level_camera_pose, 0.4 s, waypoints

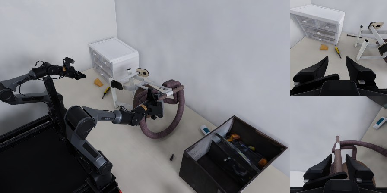R 78 659 838, 64 10 76, 11 97 -22, 40. L -415 725 1169, 56 56 61, 77 -8 -64, 51. Camera 953, 0 61 79, 100 0 0
R520665460564510576511597478040 L396681542556556561577492436051

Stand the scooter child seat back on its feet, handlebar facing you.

R519664460564509577512597479000 L396681542556556561577492436052
